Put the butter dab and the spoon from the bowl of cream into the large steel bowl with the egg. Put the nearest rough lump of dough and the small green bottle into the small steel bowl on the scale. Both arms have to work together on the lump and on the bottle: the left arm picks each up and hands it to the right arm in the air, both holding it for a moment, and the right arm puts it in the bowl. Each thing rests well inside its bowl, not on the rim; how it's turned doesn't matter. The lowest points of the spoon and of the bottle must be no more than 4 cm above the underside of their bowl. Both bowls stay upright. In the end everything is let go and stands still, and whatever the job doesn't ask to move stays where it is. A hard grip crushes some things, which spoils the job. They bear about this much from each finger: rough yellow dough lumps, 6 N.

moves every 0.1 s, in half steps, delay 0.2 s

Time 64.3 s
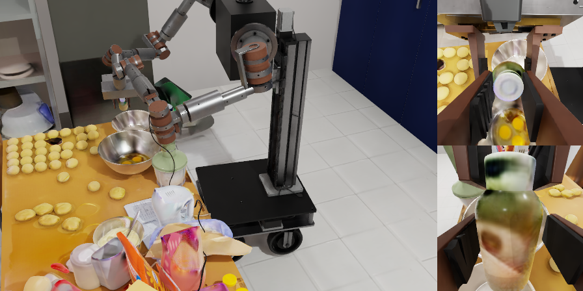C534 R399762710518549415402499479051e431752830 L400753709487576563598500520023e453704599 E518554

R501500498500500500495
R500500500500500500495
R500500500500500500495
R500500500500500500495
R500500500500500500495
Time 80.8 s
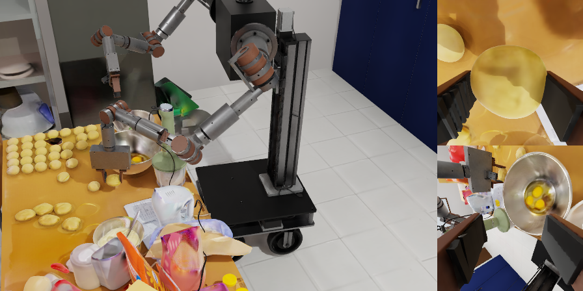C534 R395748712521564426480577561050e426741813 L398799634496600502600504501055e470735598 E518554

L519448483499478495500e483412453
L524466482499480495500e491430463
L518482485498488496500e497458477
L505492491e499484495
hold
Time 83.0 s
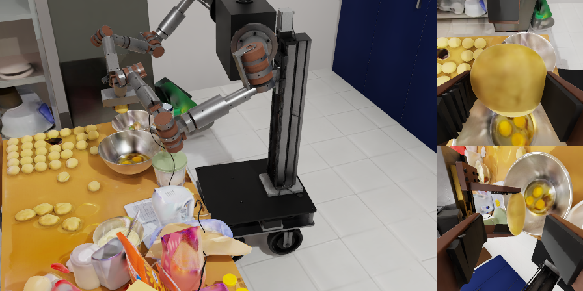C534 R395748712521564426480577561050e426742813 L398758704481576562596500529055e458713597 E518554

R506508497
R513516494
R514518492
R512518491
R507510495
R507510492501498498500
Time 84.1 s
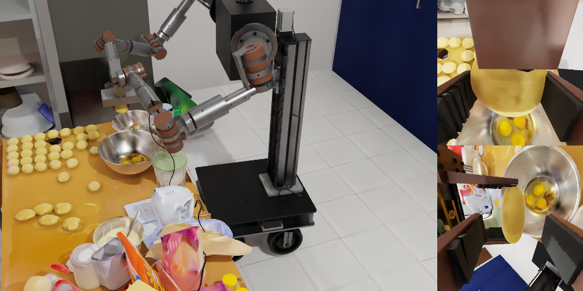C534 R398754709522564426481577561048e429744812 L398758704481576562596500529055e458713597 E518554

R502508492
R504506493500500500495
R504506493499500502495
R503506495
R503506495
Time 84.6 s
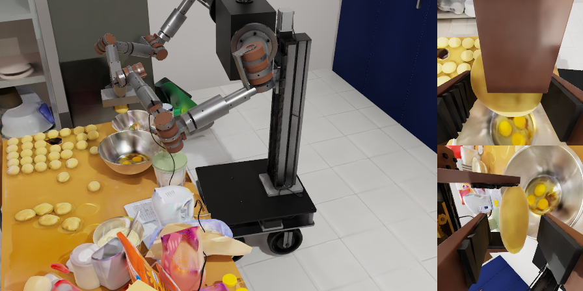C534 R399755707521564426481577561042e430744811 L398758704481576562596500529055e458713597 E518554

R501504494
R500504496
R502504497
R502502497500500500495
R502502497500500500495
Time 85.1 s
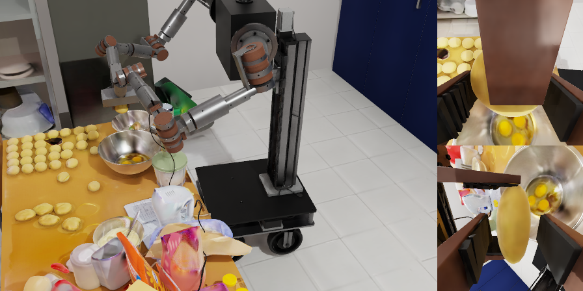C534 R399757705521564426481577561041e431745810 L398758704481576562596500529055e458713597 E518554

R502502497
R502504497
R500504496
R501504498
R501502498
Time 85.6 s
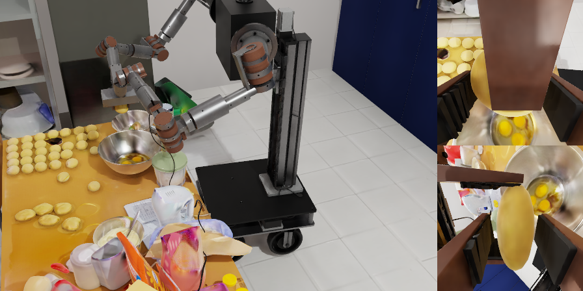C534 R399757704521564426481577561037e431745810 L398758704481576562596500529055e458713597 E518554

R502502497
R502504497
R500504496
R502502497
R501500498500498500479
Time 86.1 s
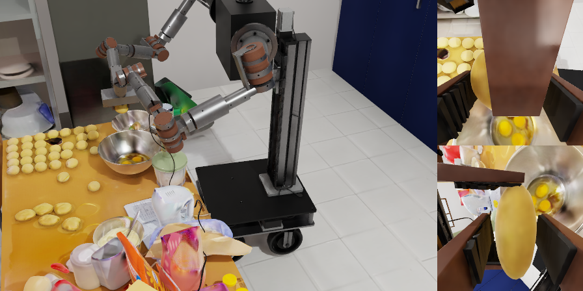C534 R400758704521564426481577561037e431745809 L398758704481576562596500529055e458713597 E518554

R500500500500498500479
R500500500500500500494
hold
hold
hold
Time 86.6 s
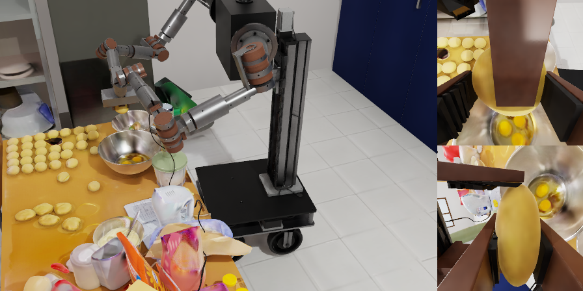C534 R400759703521564426481577561019e431745809 L398759704481576562596500529055e458713597 E518554

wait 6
L500500500500500500512
L500500500500500500512
hold
hold
hold
hold
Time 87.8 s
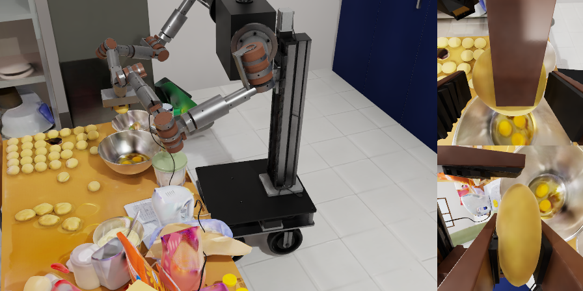C534 R400759703521564426481577561018e431745809 L398759704481576562596500529067e458713597 E518554

L501492494
L503486488
L504482486
L504482486
L504482486500500500505
L504482486500500500505
L500490493
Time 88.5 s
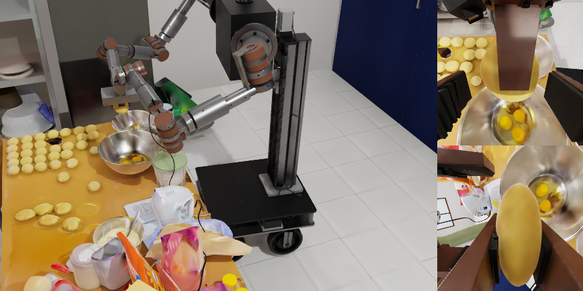C534 R400759703521564426481577561018e431745809 L399755701481576562596500529068e458712594 E518554

L498496499
hold
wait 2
L501508494495500497500e496492502
L507530481485496489500e490476506
L511550458474488481500e482456508
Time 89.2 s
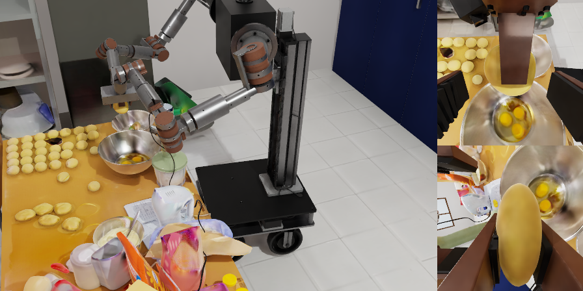C534 R400759703521564426481577561018e431745809 L400753700481576562596500529071e459711593 E518554

L510562430461482475500e477436512
L505562404455478474500e475426516
L500552384453472477500e479422516
L499536374451466481500e484422516
L497518378458468485500e488430514
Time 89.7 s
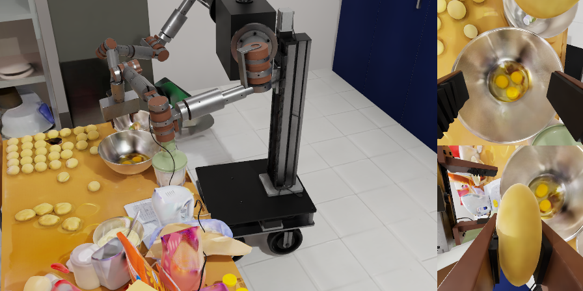C534 R400759703521564426481577561018e431745809 L403768681493595531589492545071e454696596 E518554

L495504400468474491500e495446509
L497498438480484495500e496468507
L499498478492496498500e498488503
L499500497
hold
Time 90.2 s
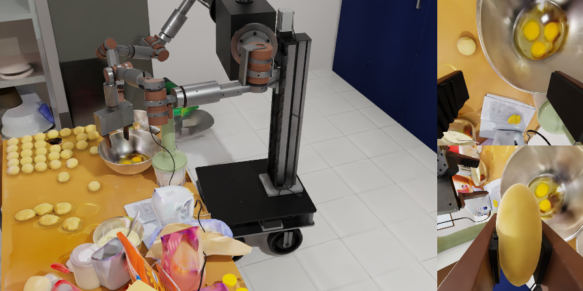C534 R400759703521564426481577561018e431745809 L402772656500600501575500566071e451682598 E518554

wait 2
L500508479498498503500e505500487
L507530428492498507500e520496458
L525556369483498509500e539494428
L555576331483498509500e558494402
L596586327489500503500e579496386
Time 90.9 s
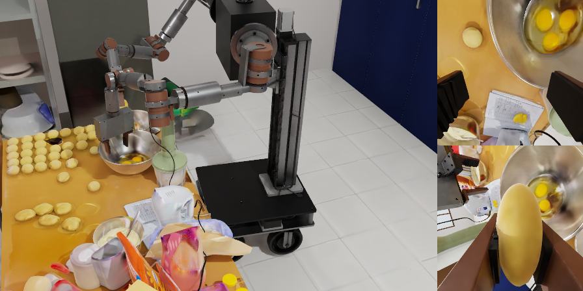C534 R400759704521564426481577561018e432745810 L402775650497600498575504566071e452681595 E518554

L637588353495500497500e591500389
L665580396507500492500e599504400
L668564444515500490500e597508415
L640542481517498491500e579510439
L588522500511498493500e547508467
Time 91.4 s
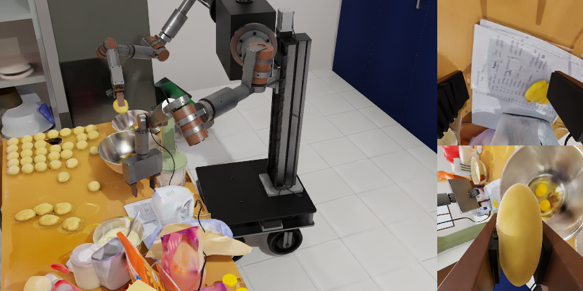C534 R400759704521564426481577561018e432745810 L431797611495600492575509565071e474680567 E518554

L532508500e518504489
L504502500
hold
hold
hold
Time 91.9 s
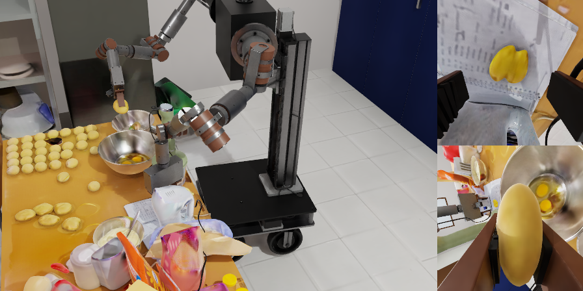C534 R400759703522564426480577561018e431745809 L452803609500600500574500567071e486682558 E518554

R508508502502496504500e500500500
R528526507513484514500e497496498
R551550516526470527500e494490494
R559566530535460536500e491486495
R556576546541450545500e490484494
R544578564547446550500e487480495
R525568577549446551500e486480496
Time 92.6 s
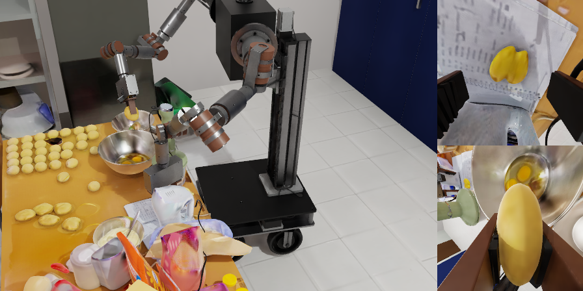C534 R410770707522580444454559567018e430743808 L451803609500600500574500567071e486682558 E518554

R506556582548448549500e486480496
R491540580544454544500e486480496
R481524570538462538500e487482499
R479512552530472529500e489486498
R487504530518484517500e494490499
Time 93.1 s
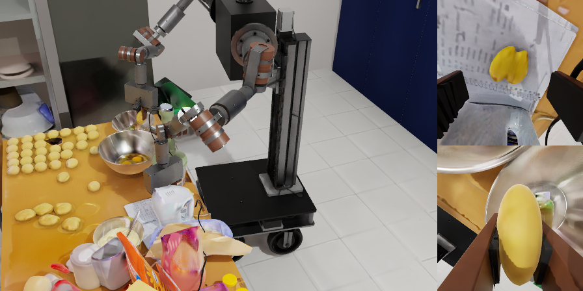C534 R415788730491600496409494541018e427738807 L451803609500600500574500567071e486682558 E518554

R495500509505496507500e498496499
R499500502
hold
hold
hold
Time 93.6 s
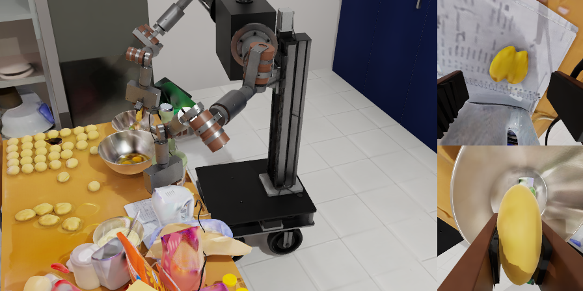C534 R413789735480598505407479530018e425736807 L451803609500600500574500567071e486682558 E518554

R500510500
R500522500
R500526500
R500526500
R500526500
R500526500
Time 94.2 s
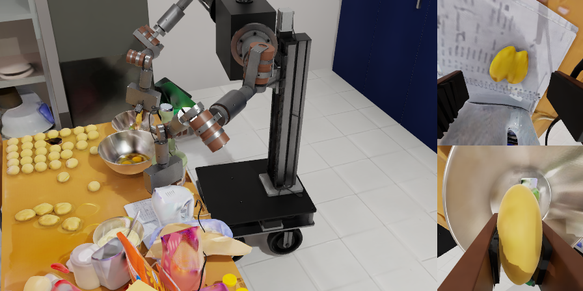C534 R412793735480598505407479531018e426737807 L451803609500600500574500567071e486682558 E518554

R500524500
R502524501
R502526501
R500526500
R500520500
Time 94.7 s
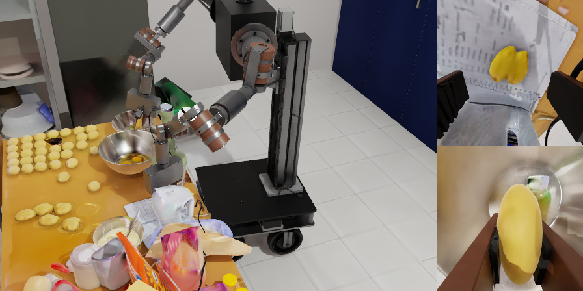C534 R412800735480598505407479531018e428739808 L451803609500600500574500567071e486682558 E518554

R501514503
R502506501500500500518
R500502500500500500518
hold
hold
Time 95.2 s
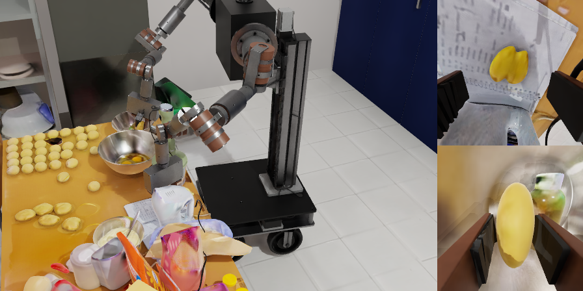C534 R412804735480598505407479531034e429741809 L451803609500600500574500567071e486682558 E518554

hold
hold
R503490499
R505478499
R504474498
R504476498
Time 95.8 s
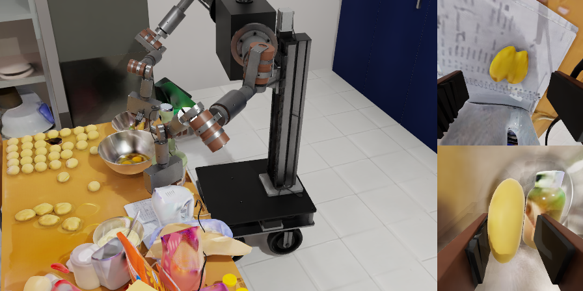C534 R412803736480598505407479531036e429740808 L451803609500600500574500567071e486682558 E518554

R504476498
R504474498
R505474496
R505476496
R503486499
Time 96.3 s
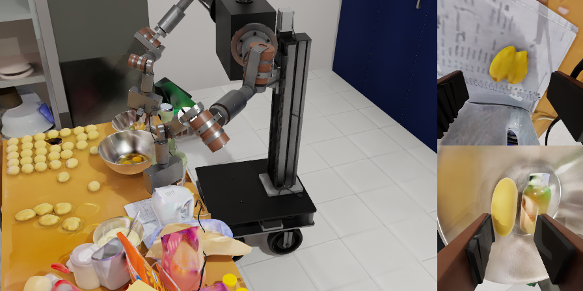C534 R414796735480598506407479530036e428739807 L451803609500600500574500567071e486682558 E518554

hold
hold
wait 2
R501496503499498495500e497500505
R500486512493498484500e488504525
R493470524484496472500e477506551
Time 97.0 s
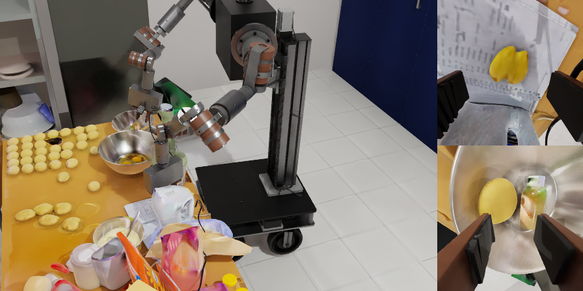C534 R415793735480598505407480530036e427738808 L451803609500600500574500567071e486682558 E518554

R484448532475492467500e469508574
R473426542467492469500e468506588
R465408552463490476500e469504598
R461400559463486483500e473498595
R464404558466486492500e478494586
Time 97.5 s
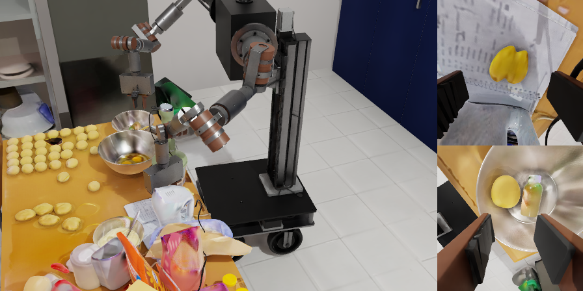C534 R413781741505599485403508524036e421739822 L451803609500600500574500567071e486682558 E518554

R470422552473490498500e485494570
R481454533484494500500e492496542
R493484512495498501500e497498517
hold
hold
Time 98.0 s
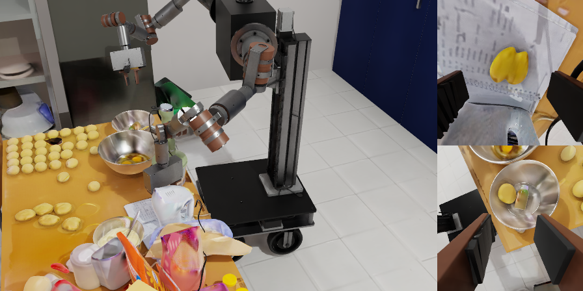C534 R404758755515590460403521510036e416738842 L451803609500600500575500567071e485682558 E518554

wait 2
L501504498500510500500
L502508497500520500500
L502506497500518500500
L501506498500516500496
L501508498500518500500
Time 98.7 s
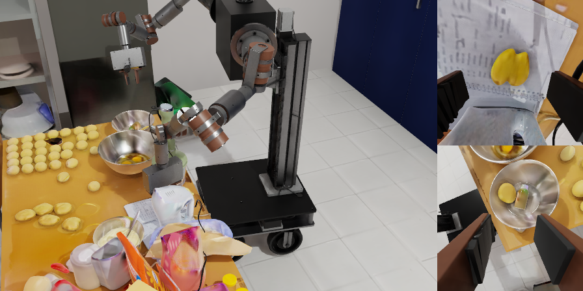C534 R405758755515590460403520509036e416738842 L451804609499600500580500559071e485682559 E518554

L501506498500516500500e510512494
L503504499500512500500e511514493
L503506499502512501500
L501506498500512500500
L501504498500510500500
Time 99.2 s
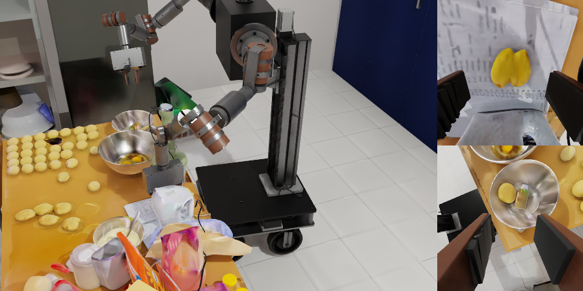C534 R405758755515590460403520509036e416738842 L451805609499600501589501547069e485684558 E518554

L501504498500512500500
L501506498500512500500
L501506498500512500494
L502504497500512500494
L501504498500512500500e509512496
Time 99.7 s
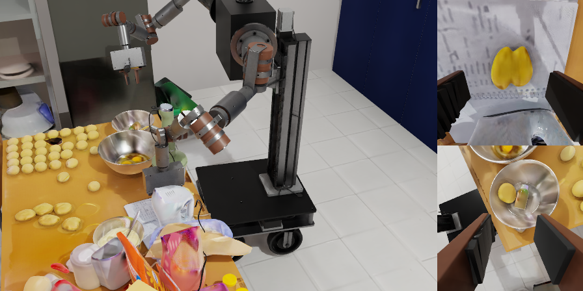C534 R405758755515590460403520509036e416738842 L451806608499600501593501536067e486684558 E518554

L501504498500512500500e509514496
L503506499500512500500
L501504498500506500500
hold
hold
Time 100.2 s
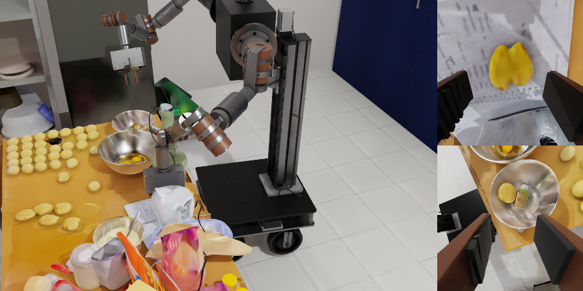C534 R405758755515590460403520509036e416738842 L451807608499600501597501526064e487686558 E518554

hold
L503512499
L503522499
L504524498
L504524498498502499500
L503516499
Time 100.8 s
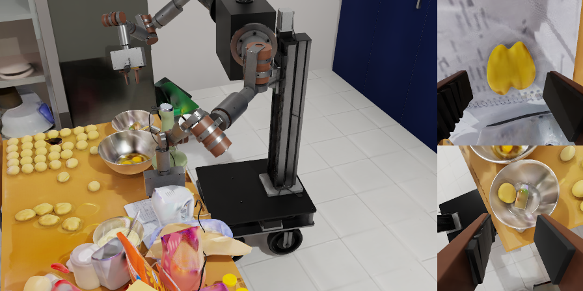C534 R405758755515590460403520509036e416738842 L451810608499600501597501525064e486687558 E518554

L502512501
L500514500
L501510498500500500495e505514499
L501502498500500500495e509510496
L502500501501500498495
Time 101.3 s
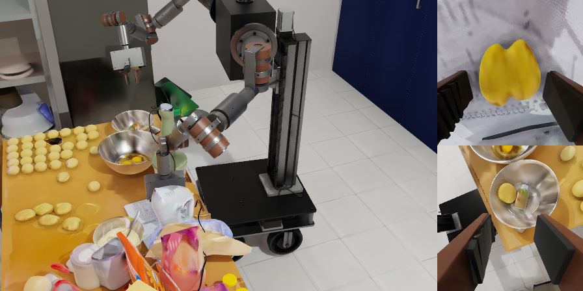C534 R405758755515590460403520509036e416738842 L452814608499600500597501524064e484689559 E518554

L500500500500500500495
L498500499500500500495
L500500500500500500495
L500500500500500500495
L498500499500498500495
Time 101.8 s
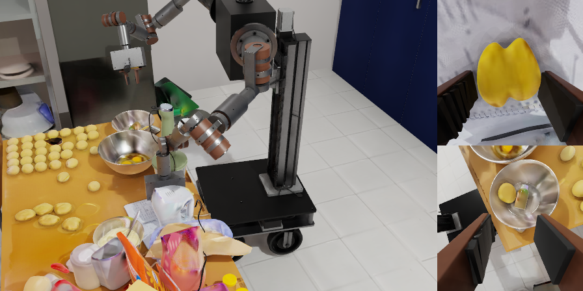C534 R405758755515590460403520509036e416738842 L452815607499600500597501524054e485690559 E518554

L500500500500500500495
L502502501500500500495
L500500500500500500495
L500500500500500500495
L500500500500500500495
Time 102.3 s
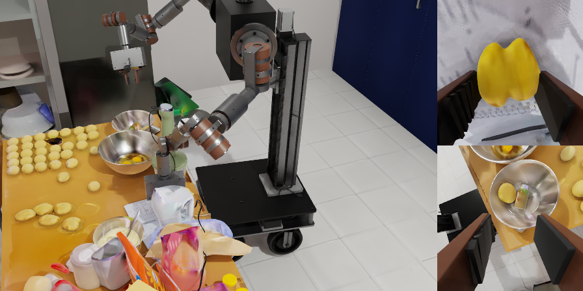C534 R405758755515590460403520509036e416738842 L452815607499600500597501525048e485690559 E518554

L500490500500500500507
L500478500
L499474502
L497474501
L498474499
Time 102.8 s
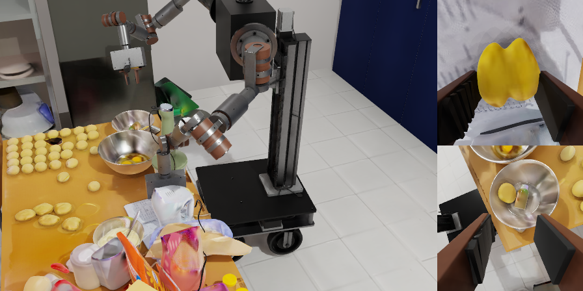C534 R405758755515590460403520509036e416738842 L453813607500600500597500525048e486690558 E518554

L498474499
L497484501
L499496502e509508496
Le508510498
hold
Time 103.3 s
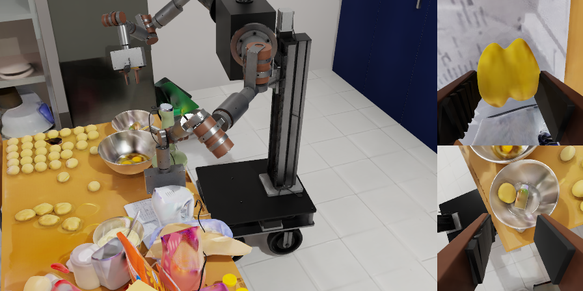C534 R405758755515590460403520509036e416738842 L452807607500600500597500525048e488687557 E518554

hold
hold
hold
hold
L481494496497500501500e493498505
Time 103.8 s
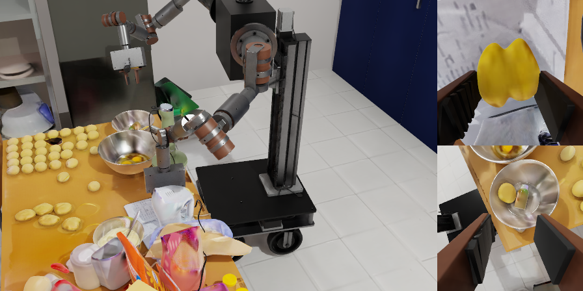C534 R405758755515590460403520509036e416738842 L452807608499600500597501525048e488688557 E518554

L435476493492502502500e468494519
L382450501488502505500e441490538
L350424524489502507500e425486554
L345402560497502505500e418482566
L366390591506502501500e421482572
L398392607513504498500e432484569
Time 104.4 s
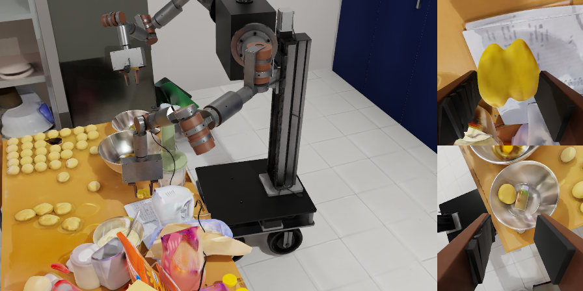C534 R405758754515590460402520509036e415738842 L427794609497600492597504524048e477686565 E518554

L432410602514506496500e448488558
L464444570509504496500e469494538
L488480528e489498515
L497498505
hold
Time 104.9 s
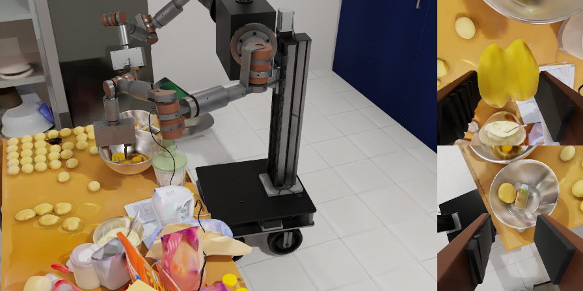C534 R405758755515590460403520509036e416738842 L407772631500600500598500520048e462682580 E518554

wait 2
L503506515503498499500e494498506
L507524552505492496500e477494533
L514544593505484491500e454486568
L520562622504478489500e440480600
L525572632500470488500e437476625
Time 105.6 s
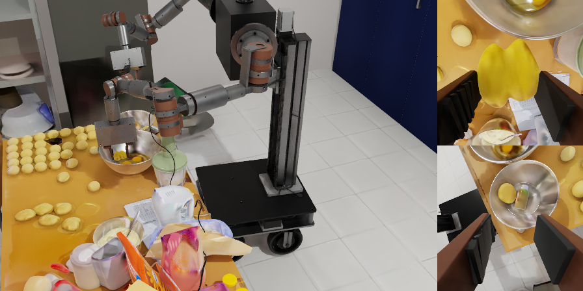C534 R405758755515590460403520509036e416738842 L407775636501600502597498524048e460682583 E518554

L526574626496462491500e442472644
L518572608494458494500e455470654
L507566583490456501500e469472653
L493556560489458507500e484478643
L483542541490464510500e495484624
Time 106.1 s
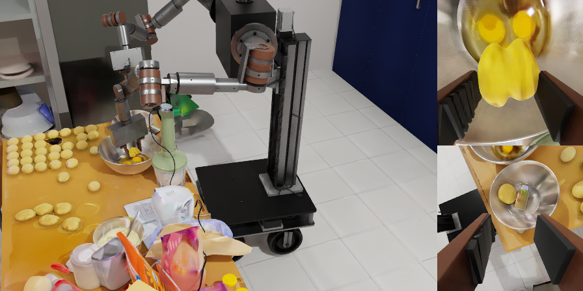C534 R405758754515590460402520509036e416738842 L414796672509599505580490559048e445674620 E518554

L478528526491472511500e503488594
L485514514495484509500e503494555
L495504504e502496520
hold
hold
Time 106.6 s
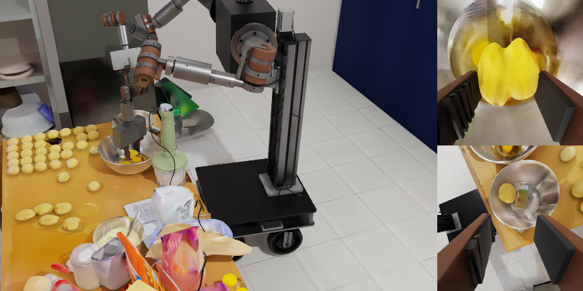C534 R405758755515590460403520509036e416738842 L410804681500600500562500579048e443671646 E518554

hold
hold
L500510500500500500490
L500520500
L498522499
L500524500
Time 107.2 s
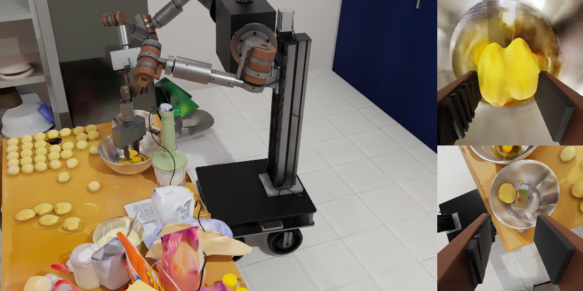C534 R405758755515590460403520509036e416738842 L409805681499600500561500579048e443671646 E518554

L500524500
L501524498
L501514498
L500514500
L500518500
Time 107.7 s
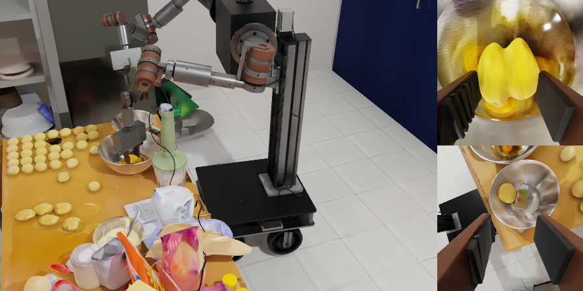C534 R405758755515590460403520509036e416738842 L409811681499600500561500579048e443676647 E518554

L502512501
L502510501
L500512500
L500508500500500500514
L502502501500500500514
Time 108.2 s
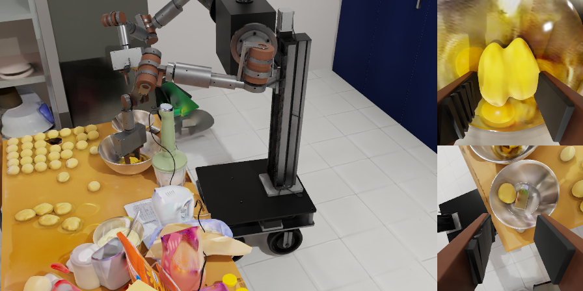C534 R405758755515590460403520509036e416738842 L409814681499600500561500579048e443679648 E518554

hold
hold
hold
hold
L500490500
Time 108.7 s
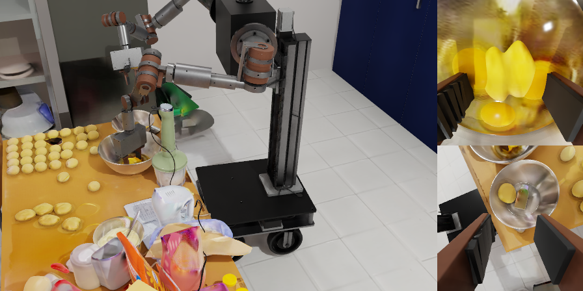C534 R405758755515590460403520509036e416738842 L409815681499600500561500579061e443680648 E518554

L500480500
L498478499
L498476499
L500476500
L500476500
L499488502
